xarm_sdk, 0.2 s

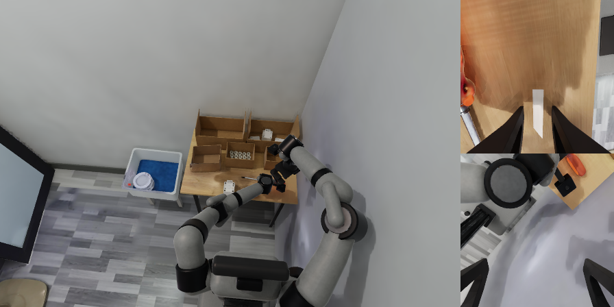R 394 -149 363, -2 0 -100, 66 -75 -2, 89. L 478 -94 12, 0 0 -100, -99 16 0, 25. Camera -83 46 1277, 52 4 -85, 9 -100 1
right.set_servo_cartesian([394.1, -149.2, 362.6, -179.1, 1.0, 41.2])
right.set_gripper_position(843)
left.set_servo_cartesian([478.0, -93.9, 12.0, 179.9, 0.0, -99.4])
left.set_gripper_position(239)

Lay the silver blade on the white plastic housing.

left.set_servo_cartesian([477.0, -93.9, 10.8, 179.8, 0.0, -99.9])
left.set_gripper_position(192)
